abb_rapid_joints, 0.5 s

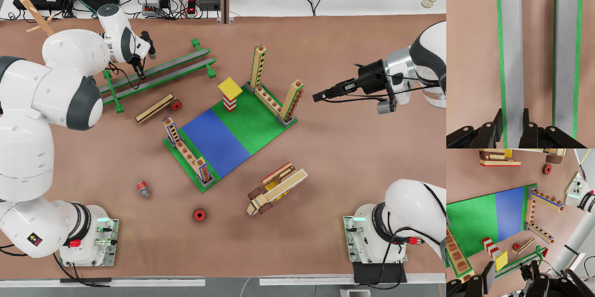R joints -21 -47 27 -153 71 98 129, 327 -262 360, 2 77 -64, -54 55 64, 51. L joints -40 40 30 -103 -28 137 71, 643 383 45, 0 -1 -100, -92 -40 0, 26. Camera -87 15 1036, 35 1 -94, -1 -100 -1
T_ROB_R: MoveAbsJ [-20.8,-47.3,27.2,-153.4,70.7,97.9,129.3], vmax, fine, tool0;
T_ROB_R: g_MoveTo 51.2;
T_ROB_L: MoveAbsJ [-40.1,40.4,29.7,-102.8,-27.6,136.9,71.2], vmax, fine, tool0;
T_ROB_L: g_MoveTo 26.1;

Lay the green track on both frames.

T_ROB_R: g_MoveTo 53.5;
T_ROB_L: MoveAbsJ [-40.1,40.1,29.8,-102.8,-26.9,136.5,71.0], vmax, fine, tool0;
T_ROB_L: g_MoveTo 0.3;
